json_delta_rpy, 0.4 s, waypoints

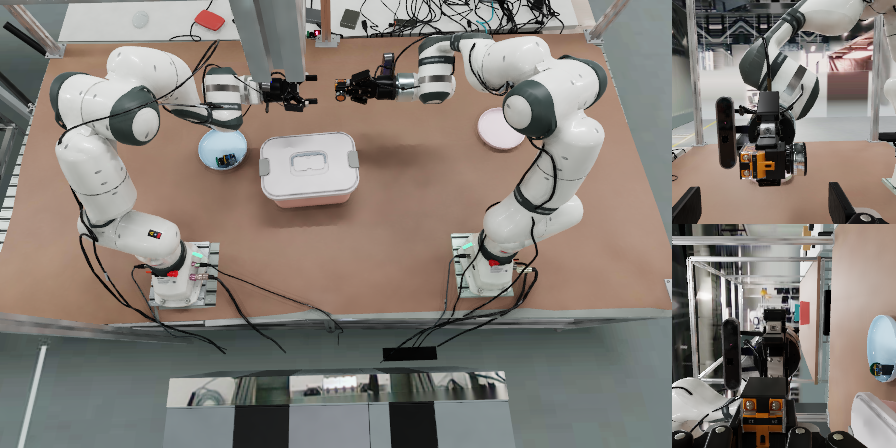R 478 -42 301, 2 100 0, -1 0 -100, 29. L 477 32 301, -1 -100 0, -100 1 0, 89. Camera -319 6 1259, 33 -1 -94, -4 -100 0

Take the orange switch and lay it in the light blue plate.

{"right": {"position": {"x": -0.8, "y": -0.6, "z": -0.5}, "rotation": {"roll": -0.1, "pitch": 0.1, "yaw": 0.0}, "grip": 0.00}, "left": {"position": {"x": -5.4, "y": -62.6, "z": -0.3}, "rotation": {"roll": 0.0, "pitch": 0.0, "yaw": -0.2}}}
